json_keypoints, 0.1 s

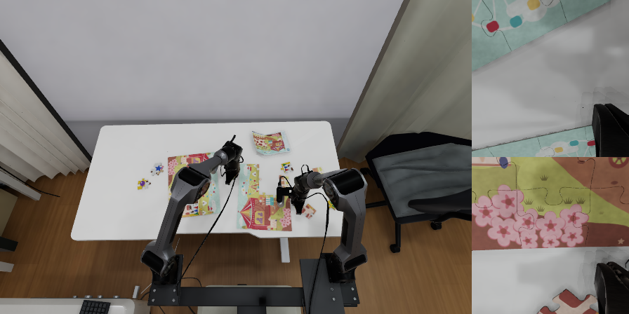R 262 -200 26, -1 -1 -100, 100 -8 -1, 0. L 387 69 37, -4 1 -100, 95 -32 -4, 0. Camera -142 33 1144, 50 2 -87, -1 -100 -2
{"right": {"points": [263.4, -199.6, 146.2, 252.0, -199.6, 26.3, 272.0, -201.2, 26.1]}, "left": {"points": [391.9, 67.3, 156.5, 396.8, 65.5, 36.2, 377.9, 71.9, 37.0]}}

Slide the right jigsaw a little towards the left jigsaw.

{"right": {"points": [260.3, -198.5, 144.3, 249.2, -198.7, 24.4, 269.1, -200.1, 24.2]}, "left": {"points": [395.2, 65.6, 180.7, 405.2, 61.6, 60.7, 386.2, 68.0, 60.6]}}
